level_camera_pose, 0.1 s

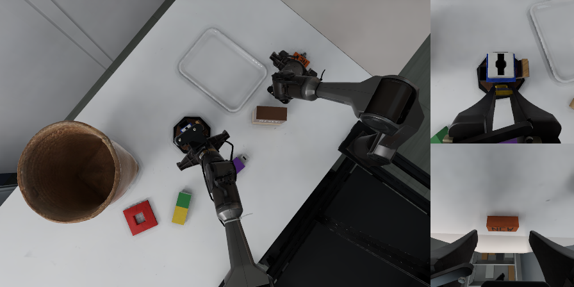R 267 889 323, 39 75 53, -81 0 59, 83. L -53 833 67, -29 87 40, 82 1 57, 25. Camera 938, 0 100 7, 100 0 0
R567722331539575553419500559083 L487708267471587540582501557025

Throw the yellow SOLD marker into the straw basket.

R567722331539575553419500559084 L488700265472587541583500556000
